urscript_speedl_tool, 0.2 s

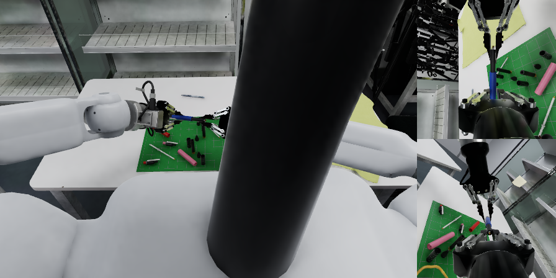R -42 553 623, -81 30 50, 19 -66 72, 10. L -103 569 654, 46 61 65, -11 76 -64, 14. Camera 688, -2 71 70, 100 3 0

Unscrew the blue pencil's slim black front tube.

speedl(in_tool([0.001, 0.000, -0.002, -0.04, -0.01, -2.09]), a=5) # right
rq_move(255) # right
speedl(in_tool([0.002, 0.003, 0.000, 0.00, 0.00, 0.00]), a=5) # left
rq_move(255) # left
